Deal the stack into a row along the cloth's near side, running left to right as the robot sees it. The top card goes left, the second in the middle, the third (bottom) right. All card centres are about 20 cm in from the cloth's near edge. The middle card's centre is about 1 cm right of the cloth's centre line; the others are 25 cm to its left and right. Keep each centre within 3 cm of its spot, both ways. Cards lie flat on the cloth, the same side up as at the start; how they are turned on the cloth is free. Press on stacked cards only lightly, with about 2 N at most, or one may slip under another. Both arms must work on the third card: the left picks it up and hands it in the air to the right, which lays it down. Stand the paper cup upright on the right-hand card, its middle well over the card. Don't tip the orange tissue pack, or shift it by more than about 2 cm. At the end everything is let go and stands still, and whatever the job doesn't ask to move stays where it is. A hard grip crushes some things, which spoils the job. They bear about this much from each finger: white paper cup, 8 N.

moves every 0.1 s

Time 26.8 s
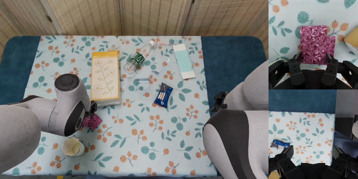C567 R558647281500600498501498400085e561560163 L442708299493599491567511574053e437559229

L503494498
L503498499
L502502500
L501503501
L501504502
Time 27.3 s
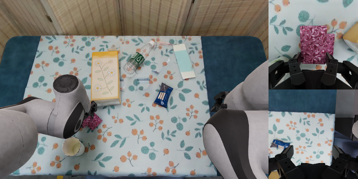C567 R558647281500600498501498400085e561560163 L443707298494600493567510573053e437558226

L500503502
L500503502
L500503502
L500503502
L500503502
L500503502
L500503503
L500502503
L500501503
L500500503
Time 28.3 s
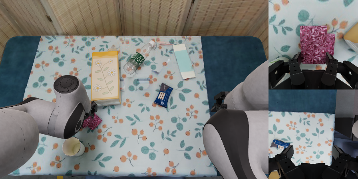C567 R558647281500600498501498400085e561560163 L443708298494600492567510573053e437559227

L500499503
L500499502
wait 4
L494497497
L488494496501500500490
L468489491502500498490
